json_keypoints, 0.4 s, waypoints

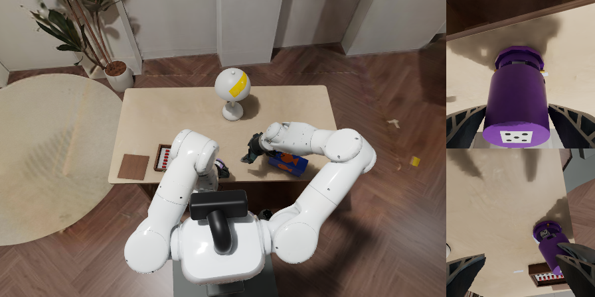R 437 -137 145, 23 45 -86, -89 45 0, 83. L 405 -4 83, 65 -21 -73, 30 95 -1, 63. Camera -133 0 1251, 47 -3 -88, -6 -100 0
{"right": {"points": [409.9, -190.6, 248.1, 483.1, -159.7, 144.5, 391.1, -113.3, 144.6]}, "left": {"points": [326.2, 21.9, 170.7, 417.1, 36.0, 83.0, 392.0, -43.3, 83.8]}}

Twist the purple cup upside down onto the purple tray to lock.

{"right": {"points": [409.9, -190.5, 248.0, 483.5, -159.8, 144.5, 390.8, -113.0, 144.5]}, "left": {"points": [326.6, 22.8, 169.1, 415.5, 31.5, 81.4, 394.1, -36.1, 81.7]}}
